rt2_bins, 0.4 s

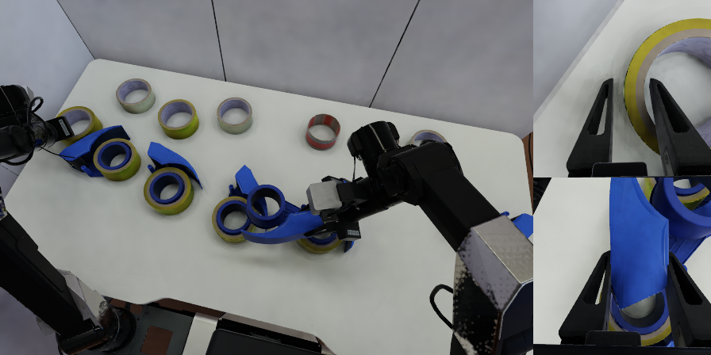R 260 -26 135, -28 65 -70, 91 41 1, 38. L 381 606 36, 53 39 -75, 59 -81 0, 30. Camera 77 8 690, 41 10 -91, 23 -97 0

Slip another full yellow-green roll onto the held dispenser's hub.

0 128 128 128 128 128 128 255 128 129 128 129 127 128 255
